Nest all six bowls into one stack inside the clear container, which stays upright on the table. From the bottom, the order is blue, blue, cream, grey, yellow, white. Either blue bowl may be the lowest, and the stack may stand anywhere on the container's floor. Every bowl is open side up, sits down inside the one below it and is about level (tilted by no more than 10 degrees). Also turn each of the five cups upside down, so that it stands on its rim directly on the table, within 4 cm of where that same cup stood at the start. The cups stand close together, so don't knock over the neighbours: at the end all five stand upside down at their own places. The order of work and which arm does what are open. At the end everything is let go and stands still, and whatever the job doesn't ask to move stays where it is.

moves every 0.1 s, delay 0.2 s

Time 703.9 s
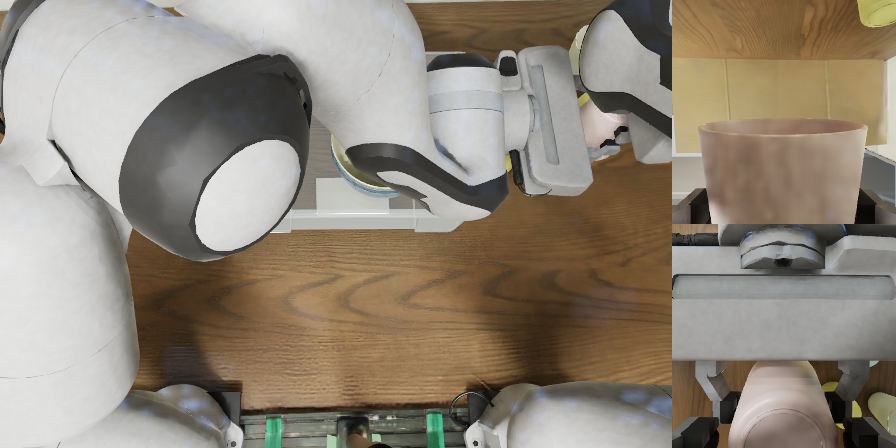C571 R587654340501600500498500600070e572553232 L590660340600500502498500600068e471575294

R500501501500500500493
R500501501500500500493
R499501500500500500493
R500501500500500500495
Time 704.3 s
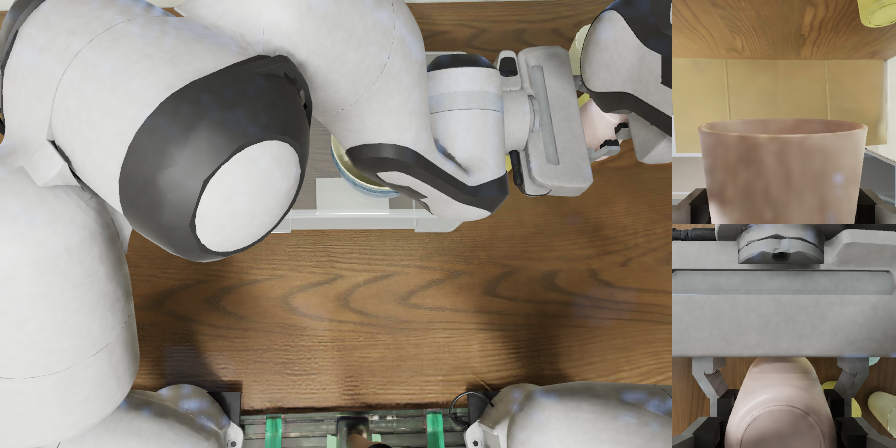C571 R588654340501600500498500600059e572553233 L590660340600500502498500600068e471575294

R500500500500500500495 L500500500500499499514
R500500500500500500506 L500500500500500499511
L491500499500500500508
L482501499
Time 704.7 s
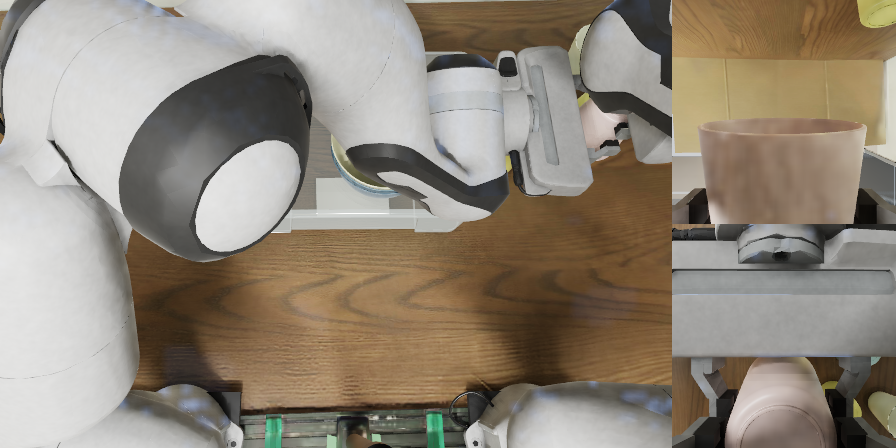C571 R588654340501600500498500600058e572553233 L590660340600500503497500600074e471575294

L466500499
L458499497
R507506502 L456500496
R515512504 L459499497
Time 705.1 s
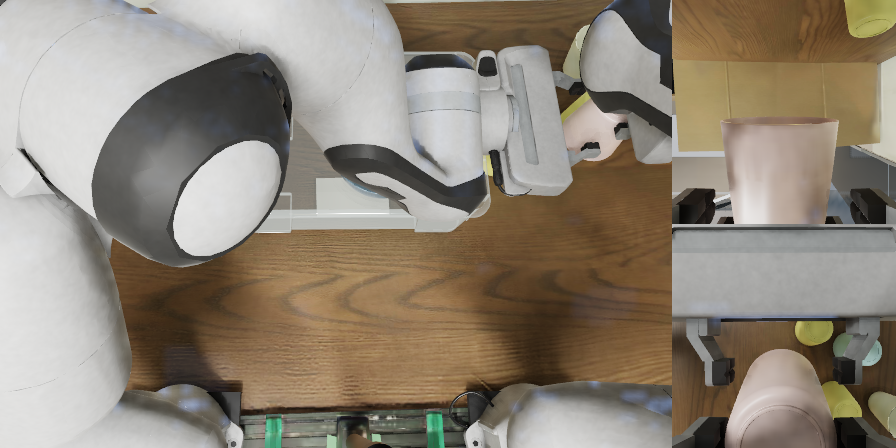C571 R588655340501600500498500600058e572553233 L581660340600501503497500600078e467572292

R529523508 L472499498
R537528511 L480499498
R545534514 L492500498
R548537515 L497500498
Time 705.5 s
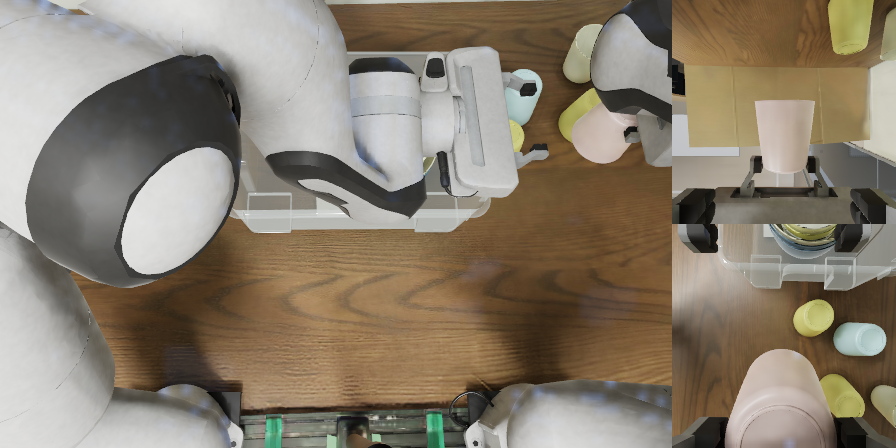C571 R596661342500600500498500600058e574553240 L566660340600500503497500600078e461567287

R543533514
R536527512
R522516508
R515511505
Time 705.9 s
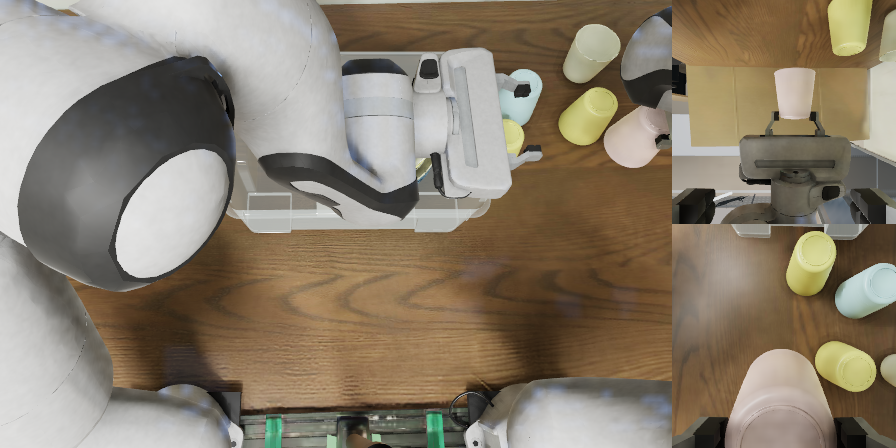C571 R614675347501600500498500600058e578554259 L565660339600500503497500600078e461566287

R507505502
R502501501
hold
hold
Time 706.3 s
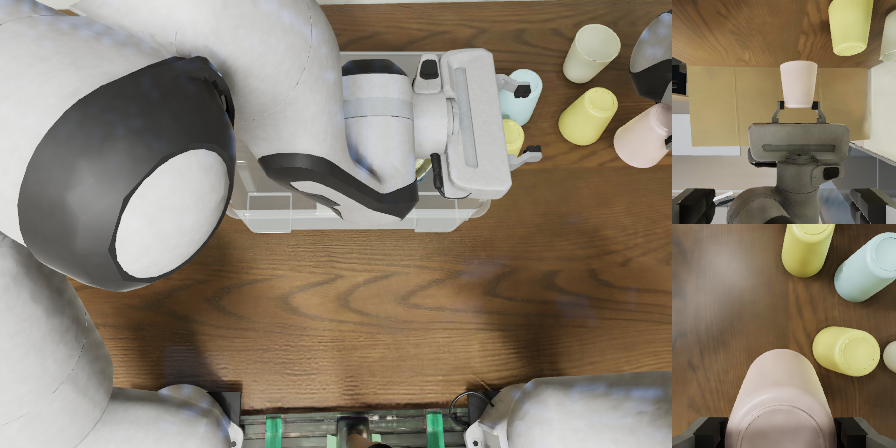C571 R619680349501600500498500600058e580556266 L565660339600500503497500600078e461566287

R500510500
R500520500
R500538500
R499547501
R499544501
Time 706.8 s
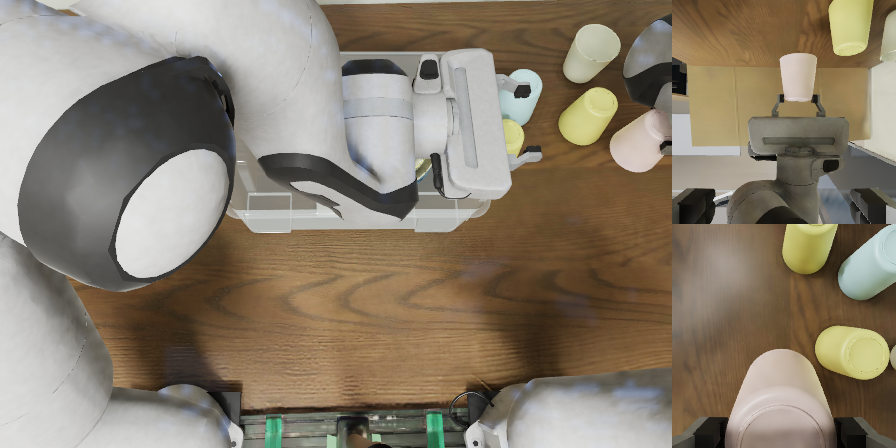C571 R619685348500600500498500600058e580558270 L565660339600500503497500600078e461566287

R500535501
R501521502
R501516501
R501508501
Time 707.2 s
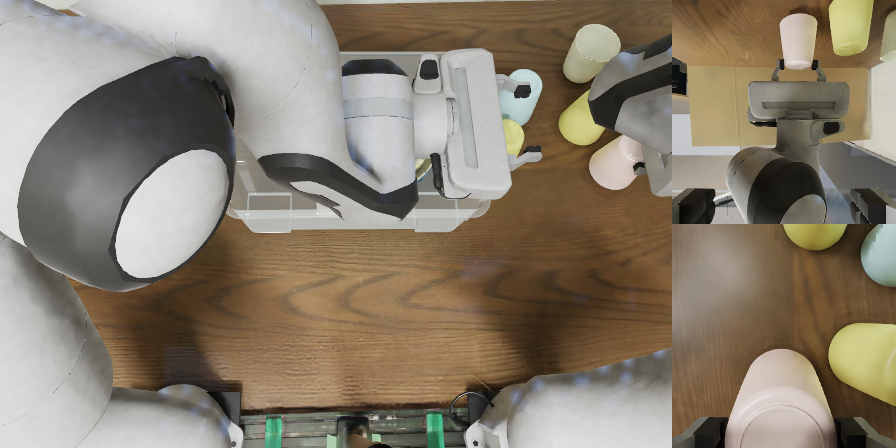C571 R619702348501600500498500600058e582564283 L565660339600500503497500600078e461566287

R500503501
hold
hold
hold
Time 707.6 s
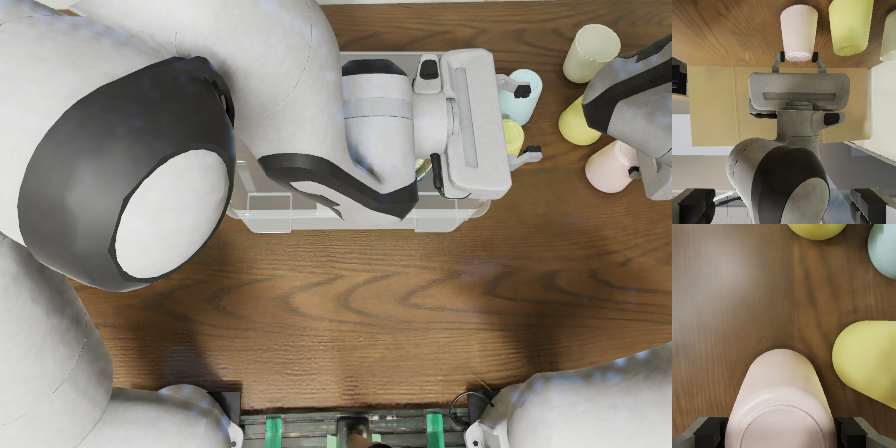C571 R619705348501600500498500600058e583566286 L565660339600500503497500600078e461566287

hold
R500499500499499500514
R500499500499499500512
R500490500500500500509
R501481500
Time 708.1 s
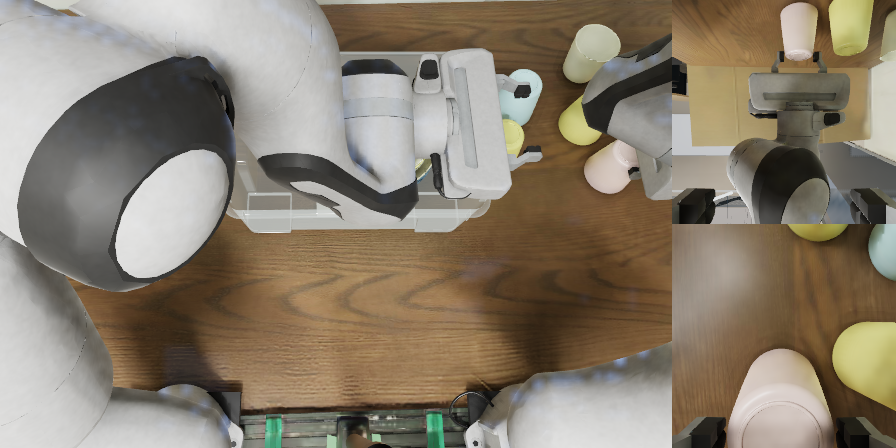C571 R619705348501600500498500600061e583566286 L565660339600500503497500600078e461566287

R499479509500499500500
R497485518501497500500
R496494537502495500500
R496496548503494501500
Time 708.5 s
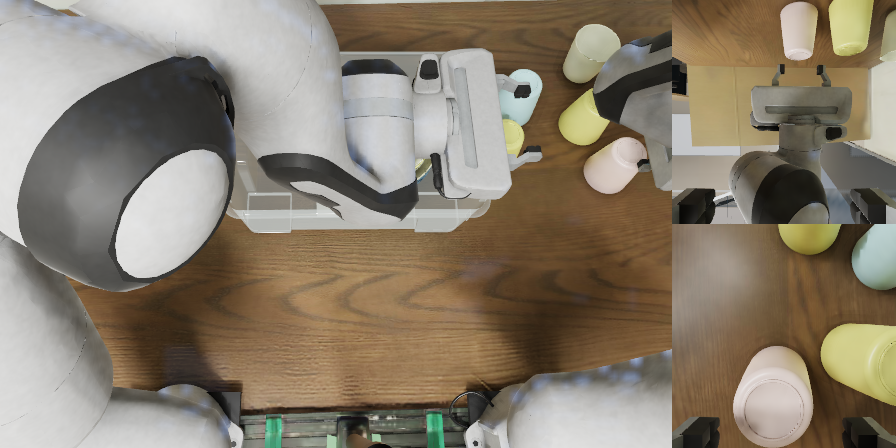C571 R619698351500600501497499600069e582563282 L565660339600500503497500600078e461566287

R495496560504493501500
R495496562505492501500
R496498554504494501500
R497499545503495502500
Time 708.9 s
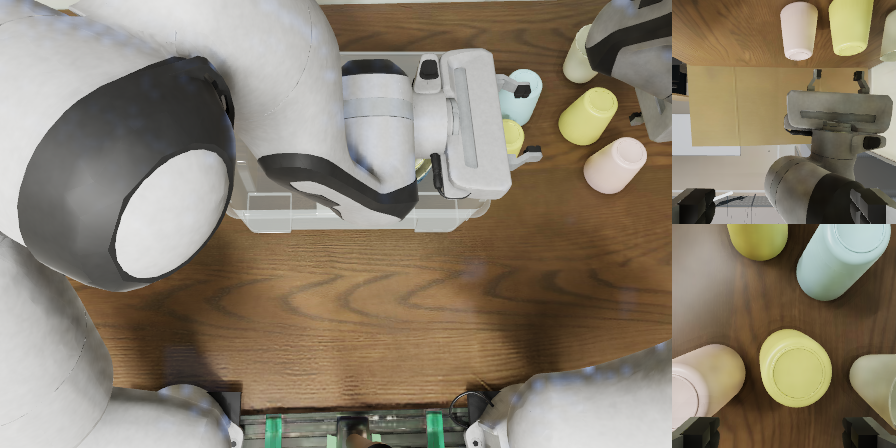C571 R617695368500600506489494599069e582567288 L565660339600500503497500600078e461566287

R499499529502496501500
R498500520501497501500
R499501508
R500501503
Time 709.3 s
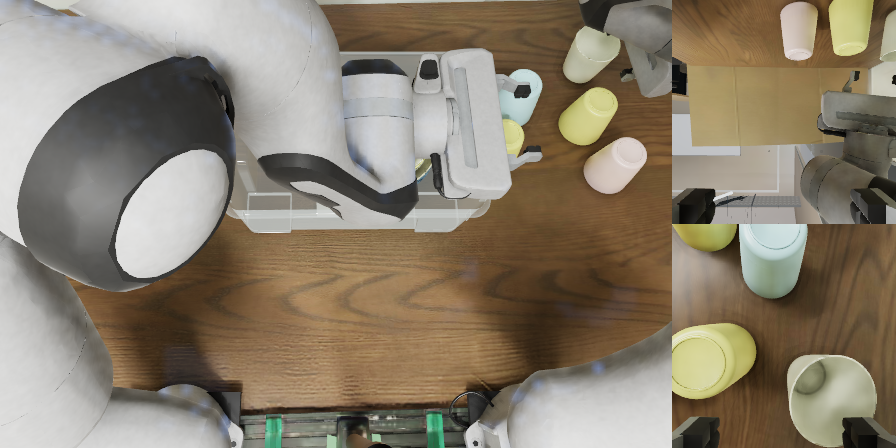C571 R616694388498599511481488598069e584573295 L565660339600500503497500600078e461566287

hold
hold
hold
hold
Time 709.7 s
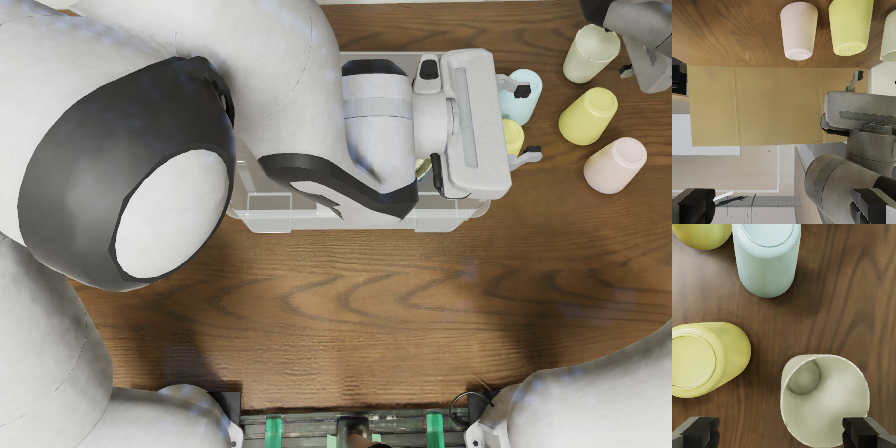C571 R616694389497599511480489597069e584574296 L565660339600500503497500600078e461566287

hold
R500500500500500500462
R500500500500500499462
R500508501500500499476
R499516502
R499525503501500500511
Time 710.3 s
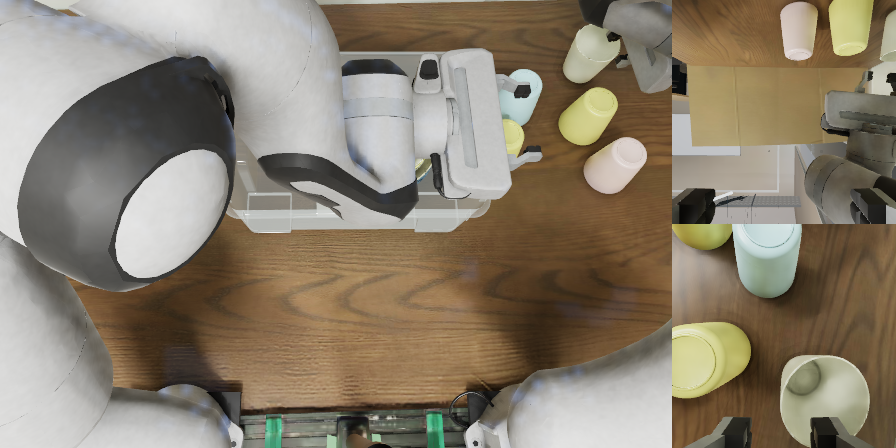C571 R616694389498599511480489597026e584574297 L565660339600500503497500600078e461566287

R499526505
R500521504
R500516504
R500507503
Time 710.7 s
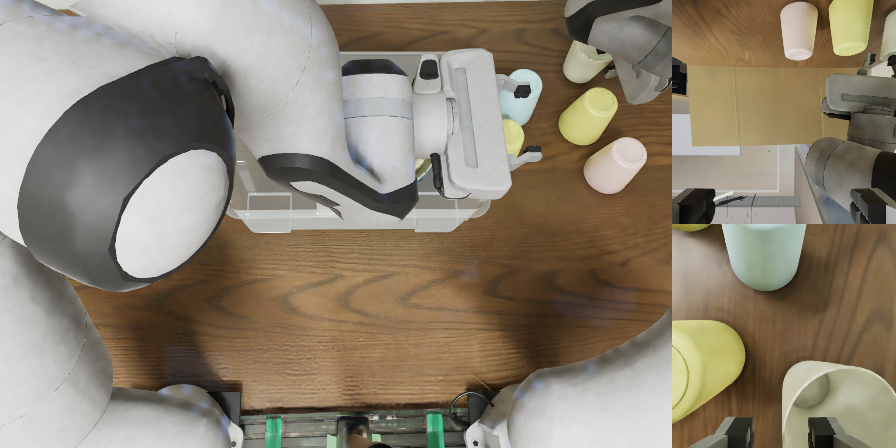C571 R615703390498599512480488597030e585578301 L565660339600500503497500600078e461566287

R500502502
hold
hold
hold
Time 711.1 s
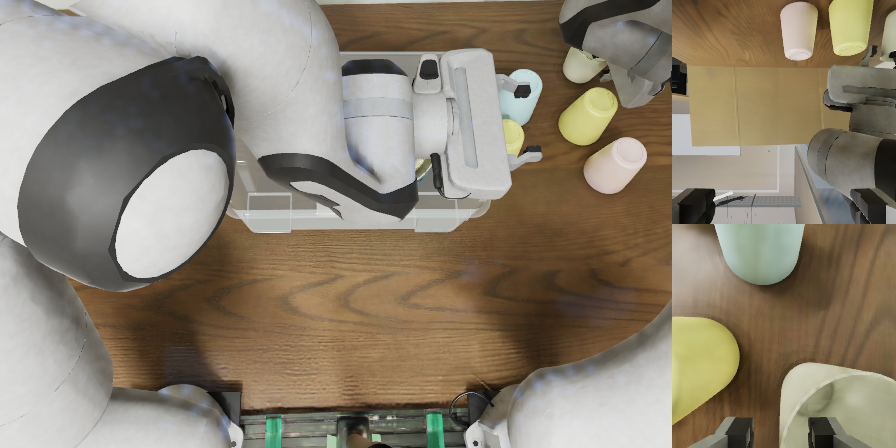C571 R615707391498599512480488597030e586581303 L565660339600500503497500600078e461566287

hold
R501500500500500500470
R500500500500500500470
R500500500500500500486
hold
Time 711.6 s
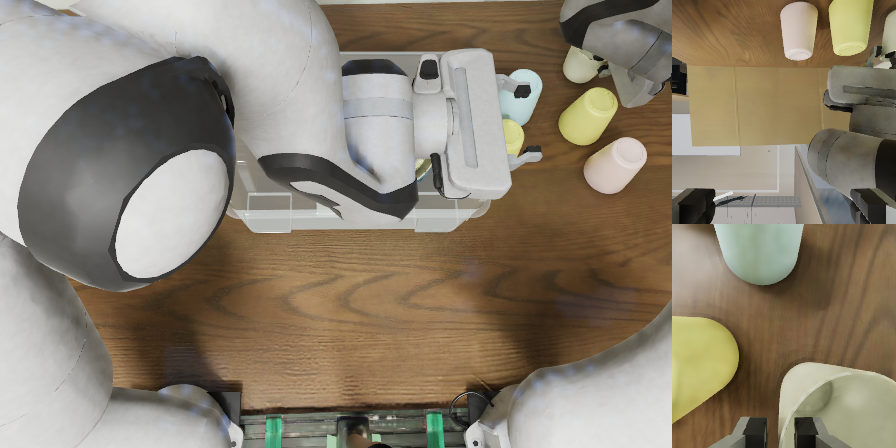C571 R615707391498599512480488597015e586581303 L565660339600500503497500600078e461566287

hold
hold
R500491500 L509499501
R500483500 L519498502
R500466499 L517499503
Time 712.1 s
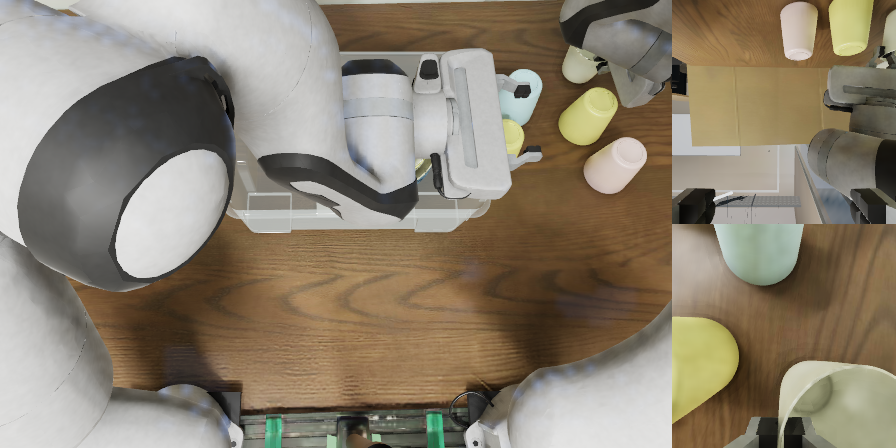C571 R615706391498599512480488597003e586580302 L565660339600500502498500600078e461566287

R501457498 L508502502
R499445496 L498502502
R498440495
R494439486
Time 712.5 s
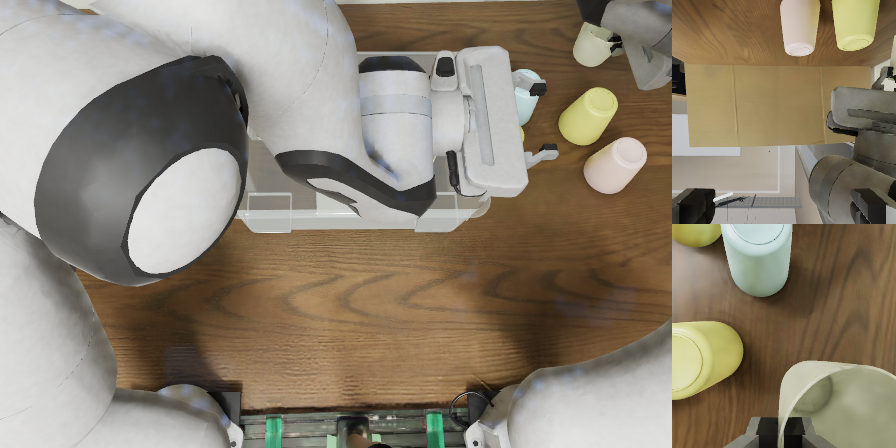C571 R615692391497599513480487597003e584573295 L570660339600500502498500600078e462568288

R492442477
R486452463
R482459455
R478471447
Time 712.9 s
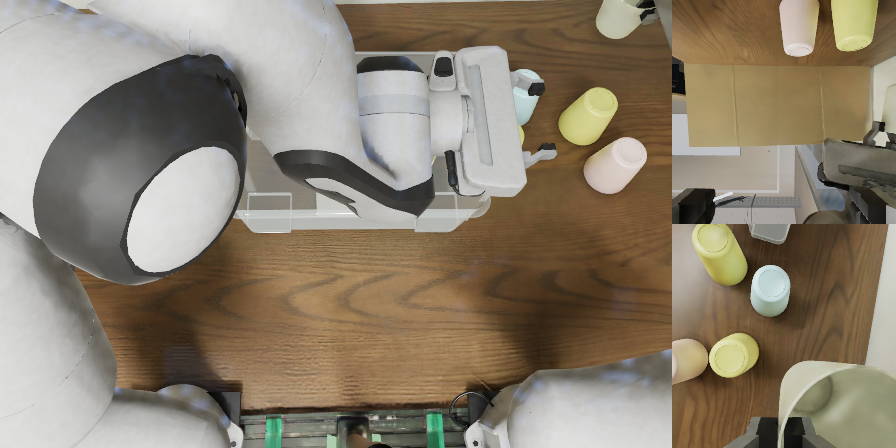C571 R613669387497599512480487597003e581563282 L570660340600500502498500600078e462568288

R476478443
R476488440
R475493440
R476497442
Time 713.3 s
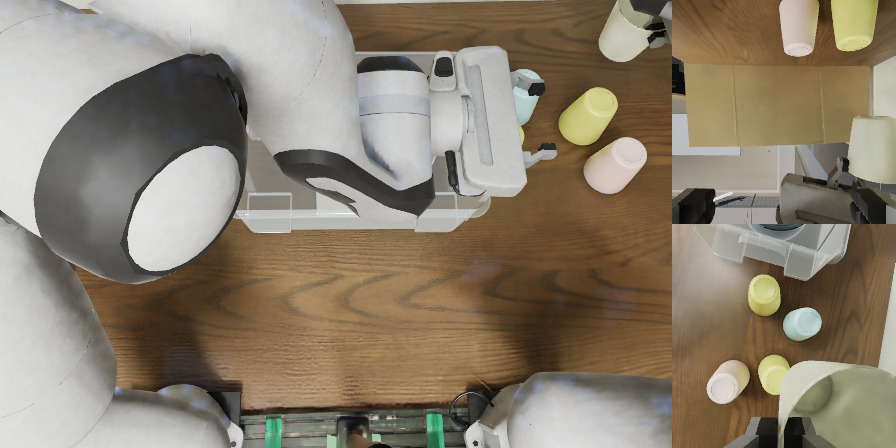C571 R603654364497599512480488597003e575554255 L570660340600500502498500600078e462568288

R476499444
R481500454
R485500463
R491500478
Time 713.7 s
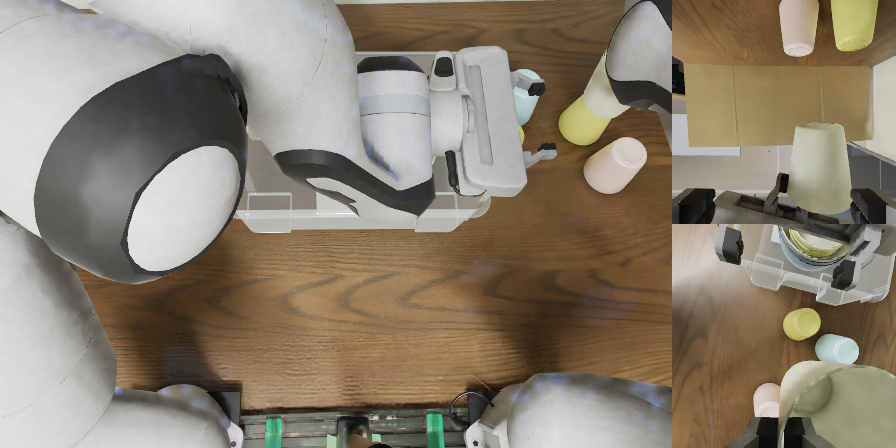C571 R593653340497599512480488597003e570553230 L570660340600500503497500600078e462568288

R494500486
R497500494
R499500498
hold
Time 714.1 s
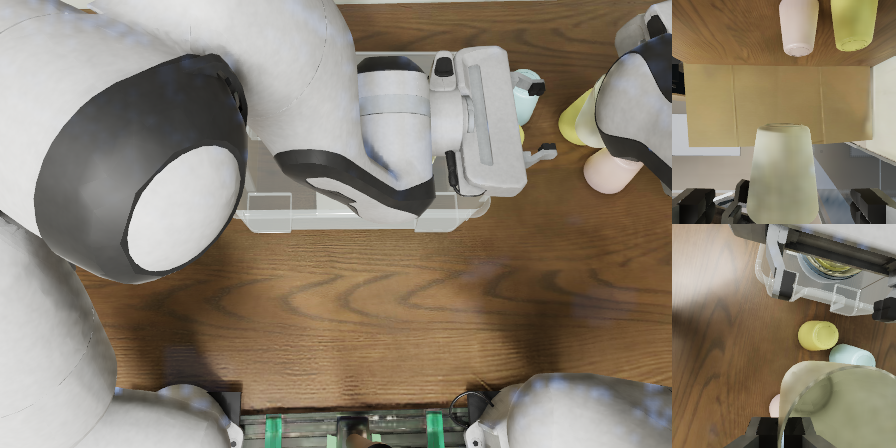C571 R590653332497599512480487597003e567556219 L570660340600500503497500600078e462568288

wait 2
L509499500
L517499499
L528499499
L532499500
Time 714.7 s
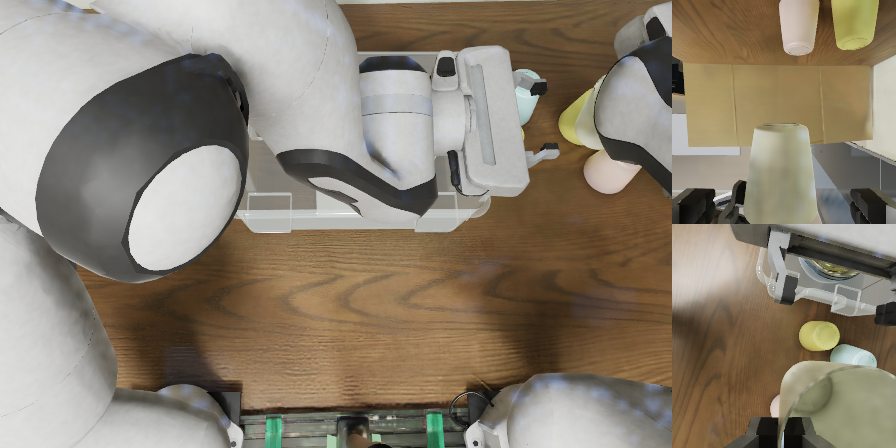C571 R590653331498599512480488597003e567556218 L572659340600500503497500600078e463568289

L530498502
L527499502
L521500502
L518501502
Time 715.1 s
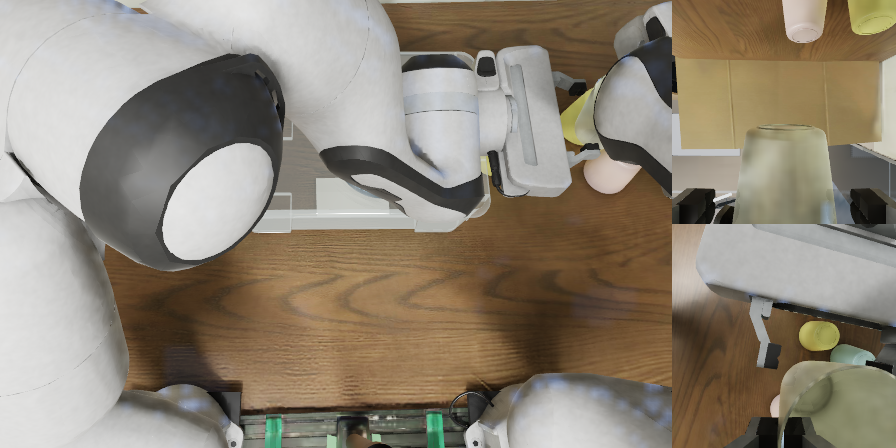C571 R590653331498599512480488597003e567556218 L584659339600500502498500600078e468572292

L509500501
L502500500
L498499500
hold
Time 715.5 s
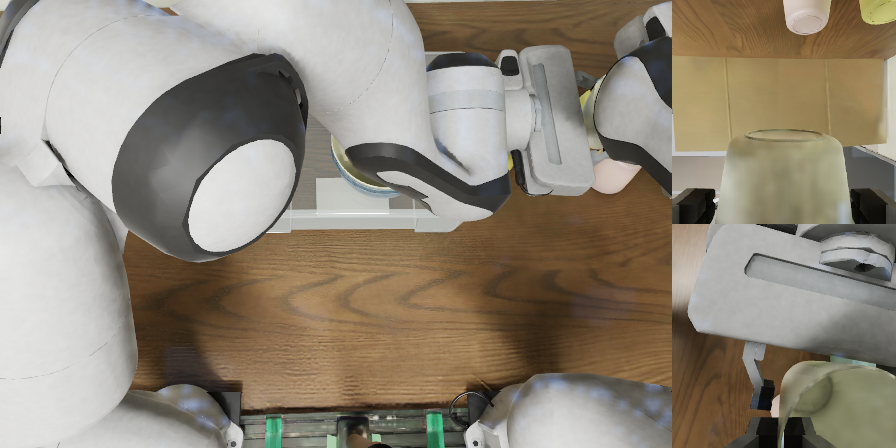C571 R590653331498599512480488597003e567556218 L590659340600500503497500600078e470575294

hold
hold
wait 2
L499500500500500500495
L499500500500500500495
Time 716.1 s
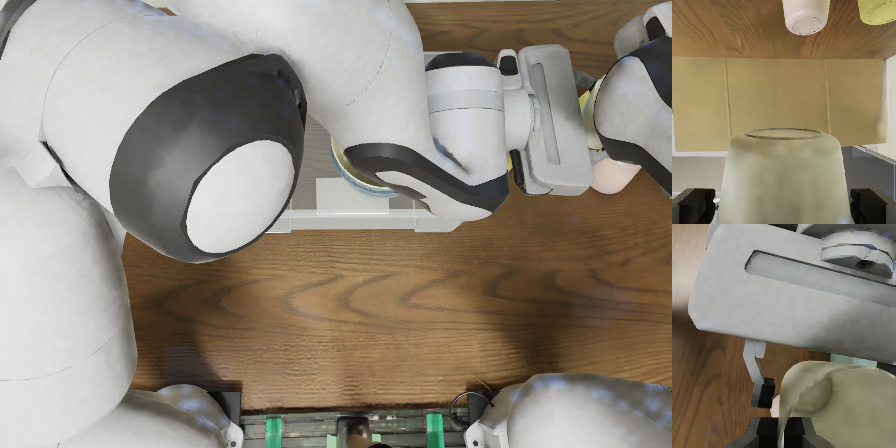C571 R590653331498599512480488597003e567556218 L590659340600500503497500600078e470574293

L500500500500500500493
L500500500500500500493
L500500500500500500495
L500500500500500500493
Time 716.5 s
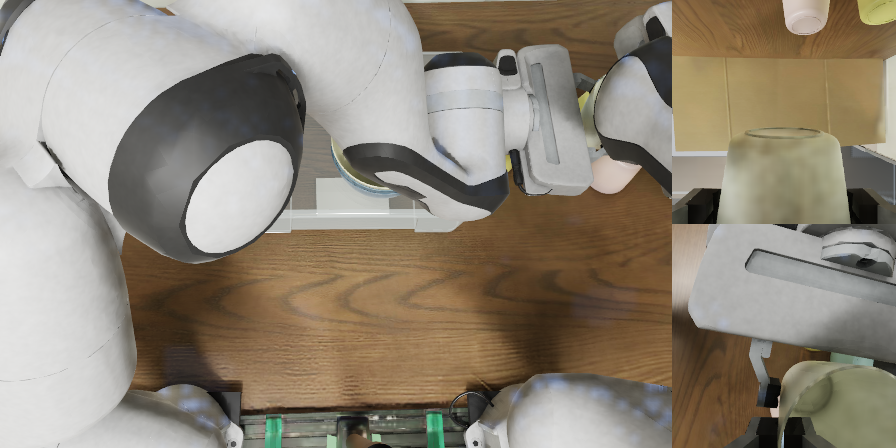C571 R590653331498599512480488597003e567556218 L589659340600500503497500600070e470574293

L500500500500500500495
R500500500500501500540 L500500500500500500495
R500500500500501500540 L500500500500500500506
R500492499500500500540
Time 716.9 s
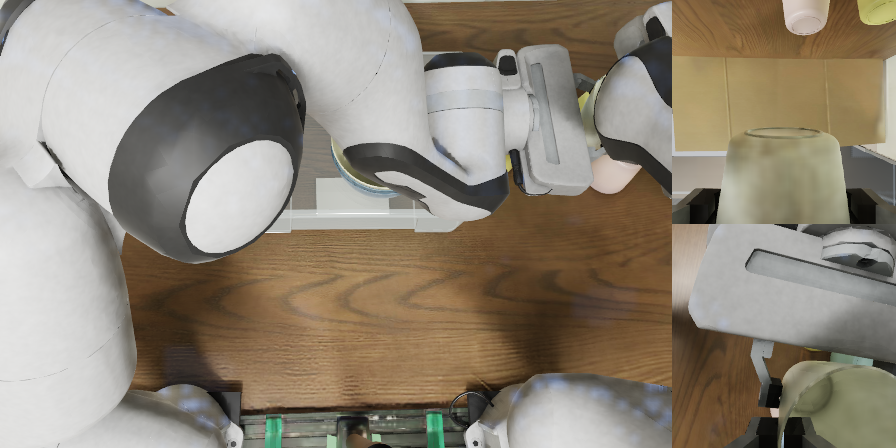C571 R590653331498599512480488597003e567556218 L589659340600500503497500600069e470574293

R500484498500500500540
R500473498498502500530 L500500500489500499500
R500469500497504499516 L500500500477500499500
R499476512494508499500 L500500500462500499500
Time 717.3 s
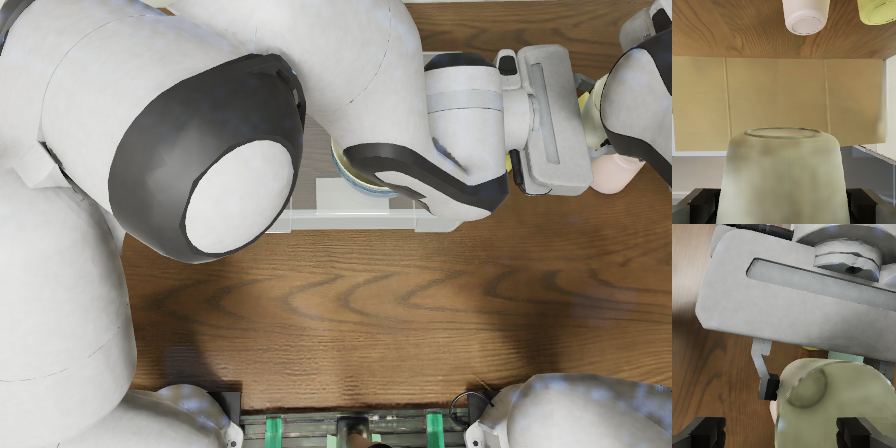C571 R590649331498599512481488597069e567557217 L589659340600500503497503600069e470574294

R496486521491512499500 L500501501452500499500
R496496523491510499500 L501500501450501498500
R498497518493508499500 L501500501449501498500
R500496505497504499500 L500500501448501498500
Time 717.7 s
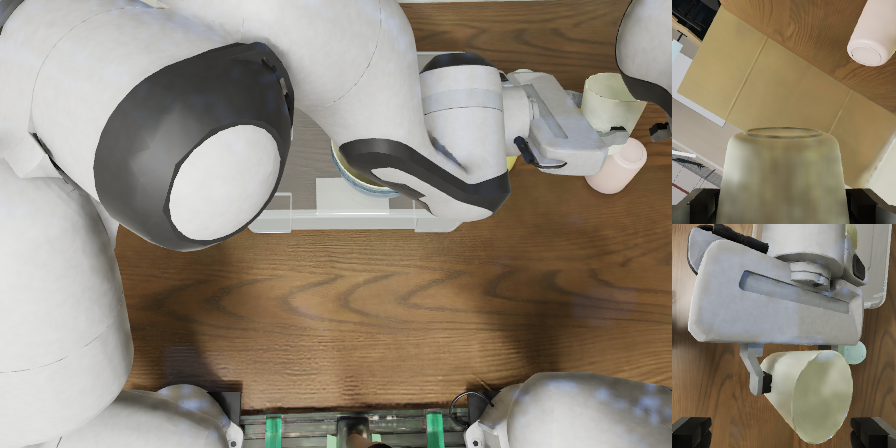C571 R589641337500600503493497600078e566556220 L589659339600500503497559580069e468575295

R500498500 L500499501449501499500
L501499501450501499500
L501500501449501499500
L501500501449501498500
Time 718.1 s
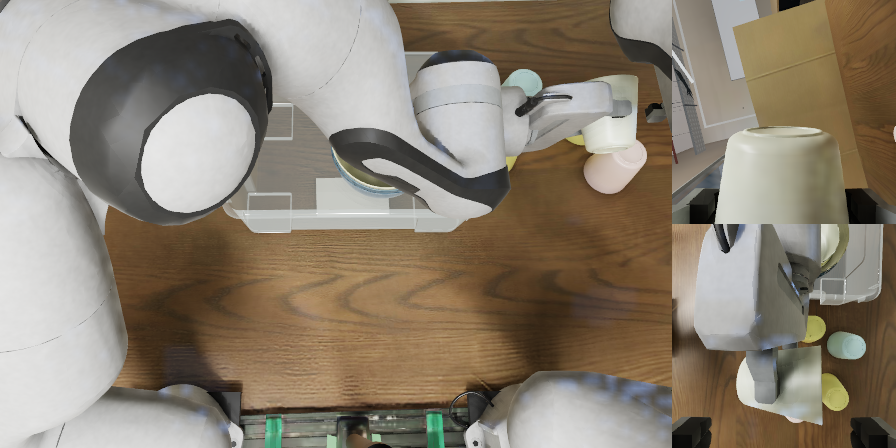C571 R589640340501600499498501600078e567554227 L589659339600500503500599515069e465577299

L500500501449501498500
L500500502449500499500
L500499501449501499500e493506507
L501499501449501499500
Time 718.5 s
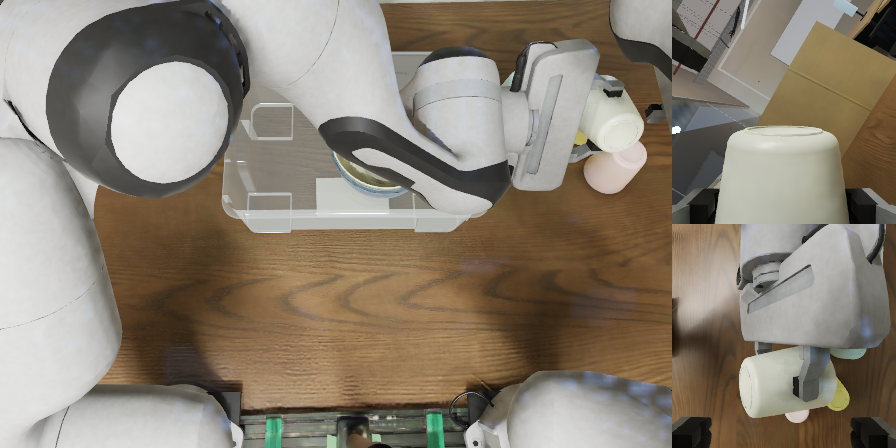C571 R589640340501600499498501600078e567554227 L589659339600499503502580441069e461580303

L501499501448501498500
R500508500 L500500502460500499500
R500517500 L500500501472500499500
R500526500 L500500500486500500500
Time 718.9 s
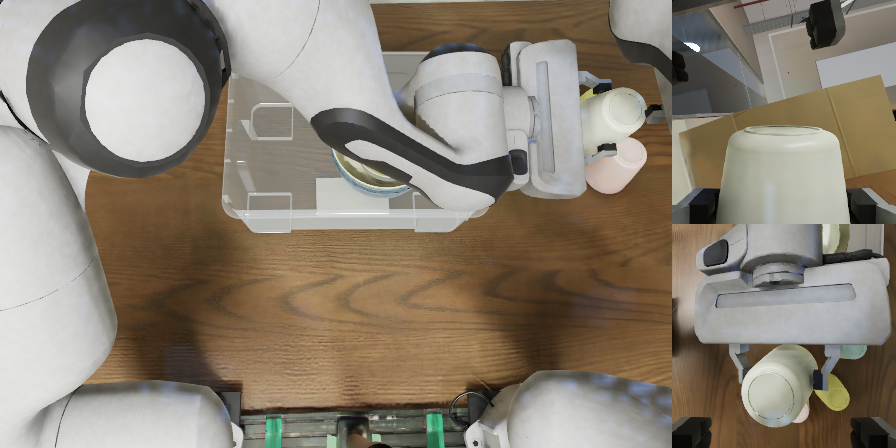C571 R589640340501600499498501600078e567554227 L590659339600500503503518402069e458583306

R500528501 L501499500497501500500
R500523501
R500518501
R500508501
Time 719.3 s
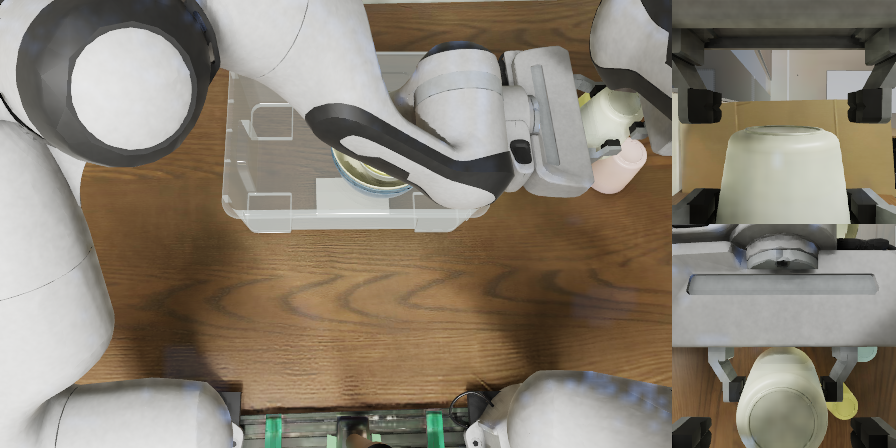C571 R589650339501600499498501600078e567553231 L589659339600500503503500400069e456584307

R500502501
hold
hold
hold
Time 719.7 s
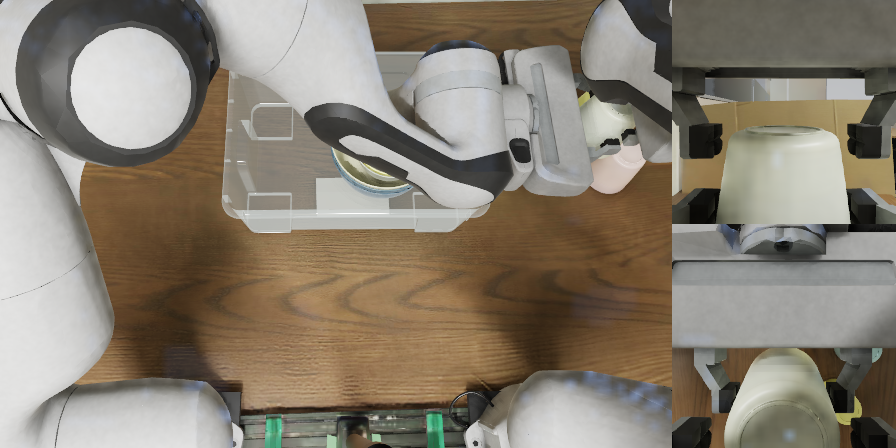C571 R589653340501600499498501600078e568553233 L589659339600500503503500400069e456584308

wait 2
R498500501500500500495
R496500501500500500495
R496500501500500500493
R499501500500500500493
R500501500500500500493
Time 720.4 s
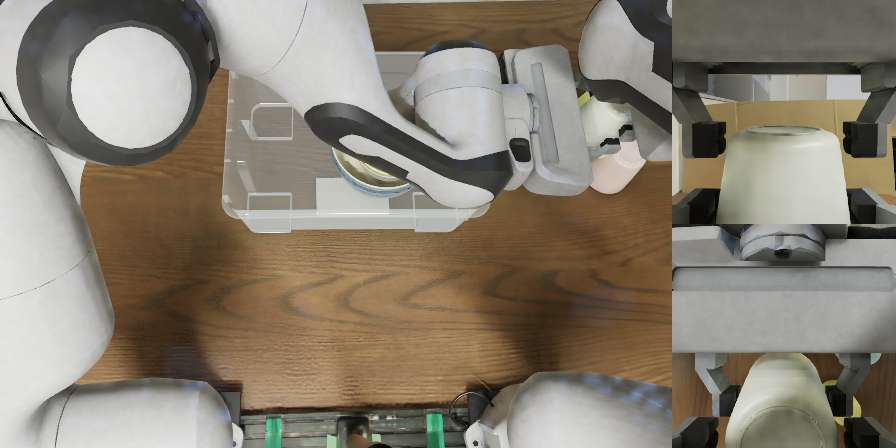C571 R588653340501600499498501600070e568553233 L589659339600500503503500400069e456584308

R500501500500500500493
R500501500500500500493
R500500500500500500493
R500500500500500500495
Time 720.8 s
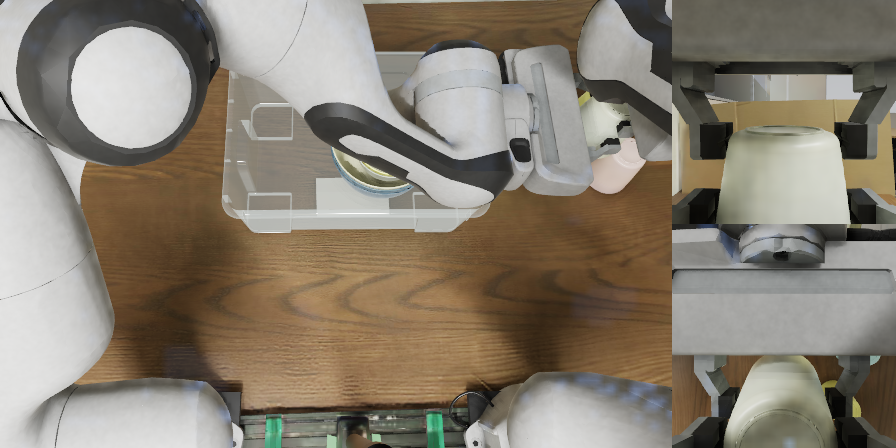C571 R588653340501600499498501600059e568553233 L589659339600500503503500400069e456584308

R500500500500500500495 L500500500500500500514
R500500500500500500506 L500500500500500500510
L493500500500500500508
L487501499
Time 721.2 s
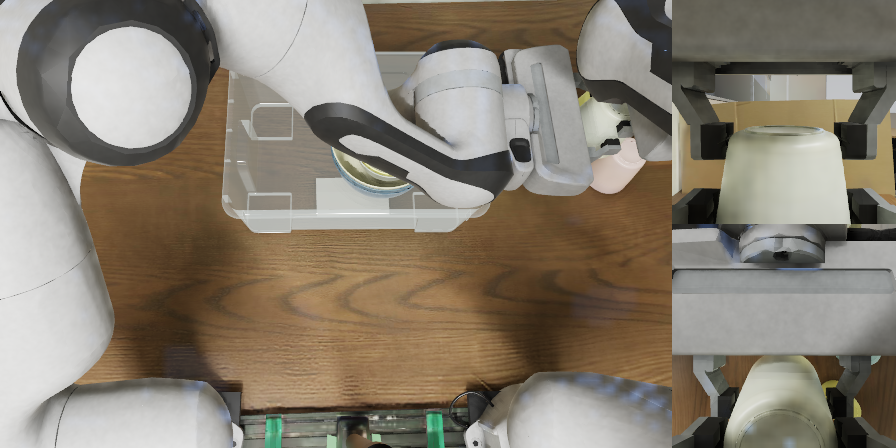C571 R588653340501600499498501600059e568553233 L590659339600500503503500400074e456584308

L472500498
L462499497
R504504508 L447498497
R507507516 L439498496
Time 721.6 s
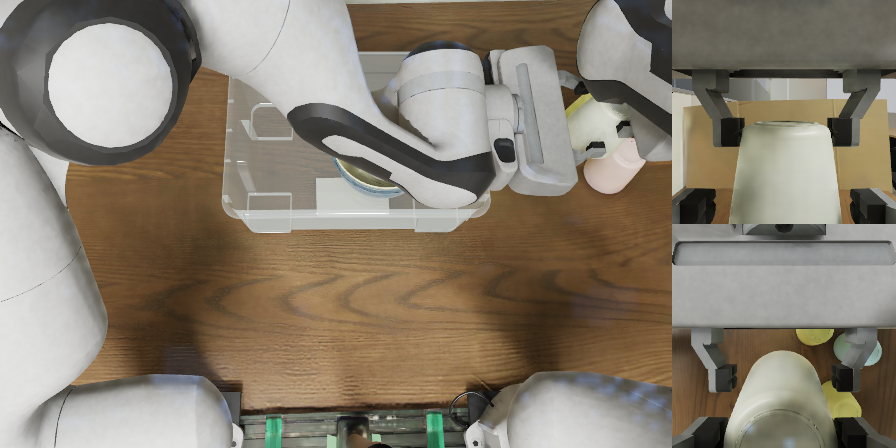C571 R588653340501600499498501600059e568553234 L583659340600500503503500400078e452582306

R514514532 L433499495
R519518541 L432499495
R525523553 L433499495
R527526559 L433498495
